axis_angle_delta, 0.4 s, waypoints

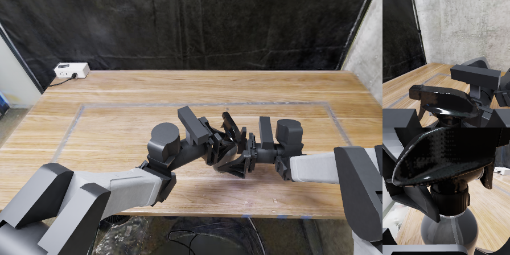R 424 -61 75, 12 99 -8, 99 -12 -2, 56. L 425 -70 165, 48 -88 3, -87 -48 -5, 28. Camera 34 21 635, 69 1 -73, 1 -100 -1

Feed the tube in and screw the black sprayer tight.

right position: 0.0 -0.1 -0.3; rotation: 0.41 0.88 -0.23 0.5; gripper: 1.5
left position: -0.1 -0.2 -0.3; rotation: 0.05 0.15 -0.99 22.1; gripper: 0.0
